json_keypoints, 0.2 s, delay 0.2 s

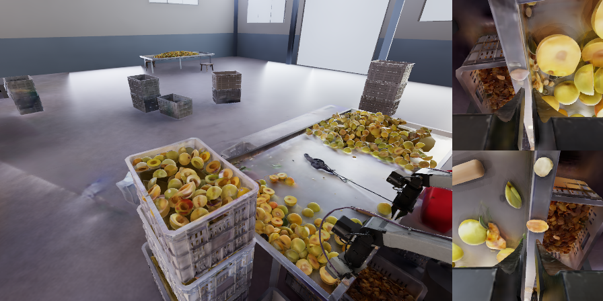R 339 -217 105, 12 -20 -97, -98 -16 -9, 9. L 302 252 105, 9 22 -97, 100 -4 8, 8. Camera 111 913 915, 73 -49 -48, -55 -83 0
{"right": {"points": [324.6, -193.3, 221.5, 353.6, -214.9, 106.1, 324.6, -219.7, 103.5]}, "left": {"points": [290.8, 225.5, 221.6, 315.7, 251.5, 106.3, 287.5, 252.7, 103.9]}}

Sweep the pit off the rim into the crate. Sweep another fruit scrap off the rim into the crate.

{"right": {"points": [336.0, -214.1, 187.4, 350.8, -237.0, 69.7, 322.5, -238.9, 69.9]}, "left": {"points": [298.2, 251.9, 189.1, 307.0, 276.4, 71.1, 278.9, 275.8, 72.3]}}
